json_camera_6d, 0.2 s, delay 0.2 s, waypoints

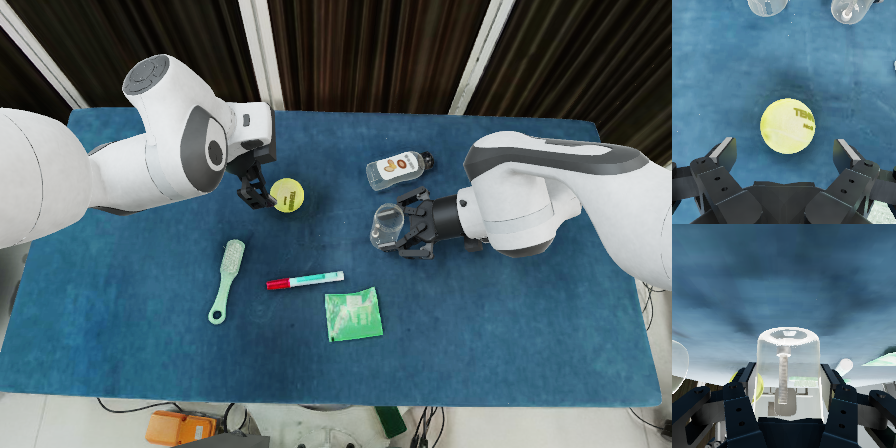R 97 13 889, -83 20 53, -1 93 -36, 52. L -121 -82 863, 35 32 88, 8 93 -36, 85. Camera 873, 1 -36 -93
{"right": {"position": [0.097, 0.013, 0.889], "rotation": [0.565, 0.302, 0.768, -0.007, 0.933, -0.361], "gripper": 0.052}, "left": {"position": [-0.121, -0.082, 0.863], "rotation": [0.935, -0.196, -0.295, 0.080, 0.928, -0.364], "gripper": 0.085}}

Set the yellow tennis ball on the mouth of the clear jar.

{"right": {"position": [0.097, 0.013, 0.889], "rotation": [0.563, 0.300, 0.770, -0.006, 0.933, -0.359], "gripper": 0.012}, "left": {"position": [-0.109, -0.067, 0.895], "rotation": [0.938, -0.197, -0.285, 0.085, 0.929, -0.361], "gripper": 0.085}}
